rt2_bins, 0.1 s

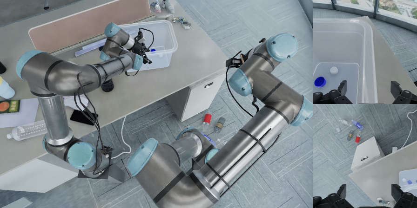R 372 -373 433, 48 -3 -88, 1 100 -3, 88. L 629 45 171, 14 -60 -79, -97 -22 0, 88. Camera -167 -43 1093, 45 3 -89, 6 -100 0

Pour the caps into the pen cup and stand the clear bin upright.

0 128 128 128 128 128 128 0 128 128 128 128 128 128 0
